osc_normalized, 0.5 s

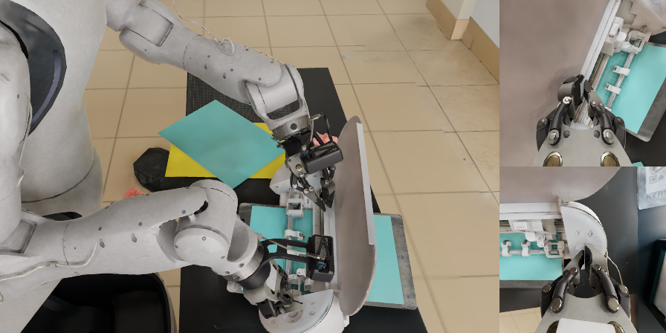R 367 -334 96, 51 -15 -85, -28 -96 0, 0. L 483 -146 122, 28 -69 -66, -95 -12 -28, 0. Camera 220 -718 808, 14 71 -69, 98 -19 0

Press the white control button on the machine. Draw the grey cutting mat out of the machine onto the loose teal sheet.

[-0.007, 0.001, -0.024, 0.000, 0.000, 0.000, 1.00, -0.004, -0.001, -0.017, 0.000, 0.000, 0.000, 1.00]
